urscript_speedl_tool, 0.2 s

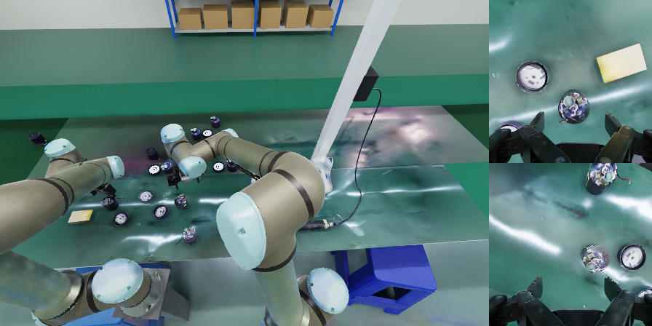R -244 803 533, -4 100 0, -90 -3 -43, 87. L -614 840 494, 0 100 0, -98 0 21, 87. Camera 926, 1 77 63, 100 -1 0

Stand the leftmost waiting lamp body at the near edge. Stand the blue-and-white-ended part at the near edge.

speedl(in_tool([0.047, 0.163, 0.106, 0.09, 0.04, -0.10]), a=5) # right
rq_move(1) # right
speedl(in_tool([0.000, 0.000, 0.000, 0.00, 0.00, 0.00]), a=5) # left
rq_move(0) # left
